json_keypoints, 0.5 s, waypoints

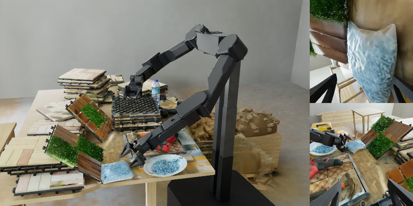R 492 -113 231, 51 82 -28, 85 -53 0, 72. L 636 293 44, 83 2 -55, -55 -2 -83, 80. Camera 984 1687 878, -32 -88 -34, -94 34 0
{"right": {"points": [431.3, -211.0, 264.5, 452.9, -88.6, 231.3, 531.2, -137.3, 231.0]}, "left": {"points": [535.8, 291.2, 110.1, 608.4, 292.3, 2.2, 663.5, 294.5, 85.7]}}

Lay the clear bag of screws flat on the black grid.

{"right": {"points": [431.2, -211.0, 264.8, 452.6, -88.7, 231.4, 531.1, -137.4, 231.1]}, "left": {"points": [535.6, 294.9, 109.8, 609.0, 297.2, 2.5, 663.4, 299.4, 86.6]}}
